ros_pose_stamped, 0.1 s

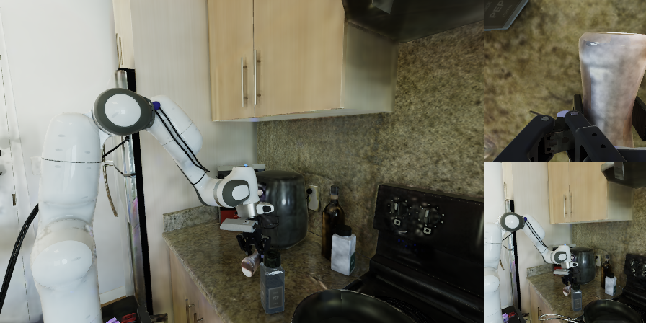R 530 -70 59, 3 -16 -99, -26 95 -17, 47. Camera 25 -647 530, 61 78 -14, 79 -62 -2
pose: {position: {x: 0.5296, y: -0.0700, z: 0.0594}, orientation: {x: -0.133, y: 0.988, z: -0.083, w: 0.006}}
gripper: {position: 0.0466}

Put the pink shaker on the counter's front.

pose: {position: {x: 0.5106, y: -0.0387, z: 0.0672}, orientation: {x: -0.115, y: 0.989, z: -0.088, w: 0.013}}
gripper: {position: 0.0062}
